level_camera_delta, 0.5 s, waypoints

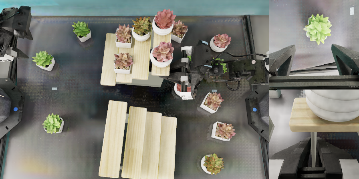R 101 686 262, -92 38 8, 8 -1 100, 7. L -320 686 349, 33 94 0, -8 3 -100, 60. Camera 811, 2 96 29, 100 -2 0

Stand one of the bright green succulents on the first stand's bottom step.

R500500500500500500493 L501507495496501500501
